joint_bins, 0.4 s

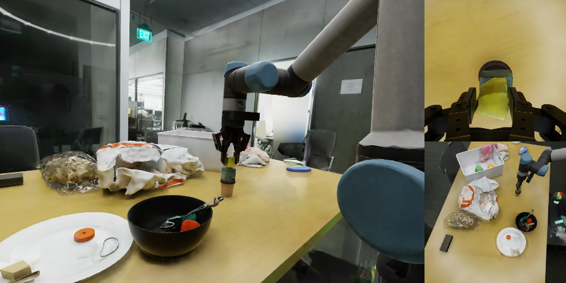R joints -207 -84 119 -124 -90 -181, 476 -87 128, 0 0 -100, 43 90 0, 34. Camera 103 481 271, 62 -77 -13, -77 -63 7

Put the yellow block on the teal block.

128 128 128 128 128 128 162
